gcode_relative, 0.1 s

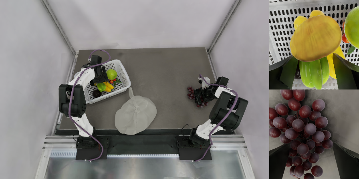R 286 -416 20, 46 17 -87, 35 -94 0, 86. L 393 287 79, 40 14 -91, 32 -95 -1, 69. Camera -163 18 963, 49 3 -87, 0 -100 -3

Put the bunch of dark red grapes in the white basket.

T1 G91 G1 X0.0 Y0.0 Z0.0 A0.1 B0.0 C0.1 S46.2
T2 G91 G1 X0.0 Y0.0 Z0.0 A0.0 B0.0 C0.0 S69.4
